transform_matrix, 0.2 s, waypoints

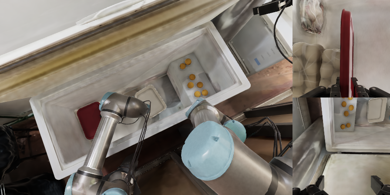R 371 -537 1061, 50 -3 -87, 5 100 -1, 88. L 471 317 159, 6 98 -16, 1 16 99, 23. Camera 201 27 1551, 16 -9 -98, -48 -88 0
right matrix: -0.866 0.046 0.498 0.371 0.036 0.999 -0.029 -0.537 -0.498 -0.007 -0.867 1.061; gripper: 0.088
left matrix: -0.998 0.013 0.065 0.471 0.066 0.164 0.984 0.317 0.002 0.986 -0.165 0.159; gripper: 0.023

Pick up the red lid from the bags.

left gripper: 0.000
